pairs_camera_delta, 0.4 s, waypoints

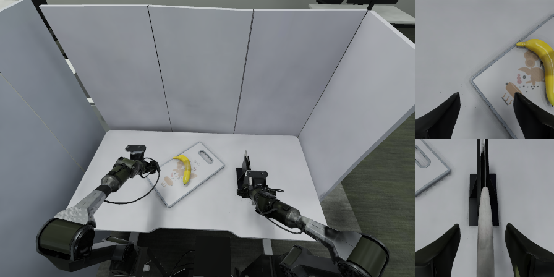R 188 209 833, 3 2 100, 100 2 -3, 54. L -274 127 869, -2 14 99, 100 -2 3, 65. Camera 912, 0 -65 -76

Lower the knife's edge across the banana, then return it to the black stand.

R: position x=-1 y=-26 z=-54 rotation rx=-0.1 ry=+0.3 rz=-0.1 grip=+1 | L: position x=+0 y=+0 z=+0 rotation rx=-0.1 ry=+0.1 rz=+0.1 grip=+1
